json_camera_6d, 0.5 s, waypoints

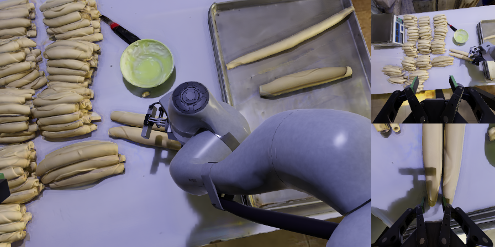R 11 55 1019, 0 30 95, 19 -94 30, 50. L -345 97 610, -8 -20 98, 99 -14 5, 88. Camera 1014, 0 -31 -95
{"right": {"position": [0.011, 0.055, 1.019], "rotation": [-0.982, -0.179, 0.056, 0.188, -0.936, 0.299], "gripper": 0.050}, "left": {"position": [-0.345, 0.097, 0.610], "rotation": [-0.123, -0.970, -0.209, 0.989, -0.137, 0.053], "gripper": 0.088}}

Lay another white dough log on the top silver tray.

{"right": {"position": [-0.065, 0.043, 1.042], "rotation": [-0.982, -0.177, 0.061, 0.187, -0.934, 0.305], "gripper": 0.050}, "left": {"position": [-0.345, 0.097, 0.610], "rotation": [-0.123, -0.970, -0.209, 0.989, -0.137, 0.053], "gripper": 0.088}}
